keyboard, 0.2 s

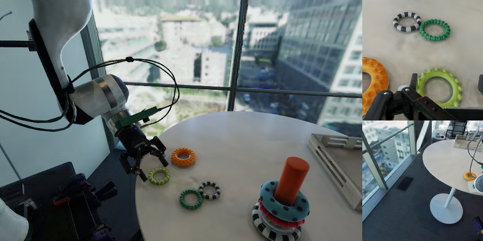R -76 404 414, 60 59 -54, -66 -2 -75, 81. Camera 432, 0 47 88, 100 0 0

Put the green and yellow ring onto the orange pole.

> f2 x1
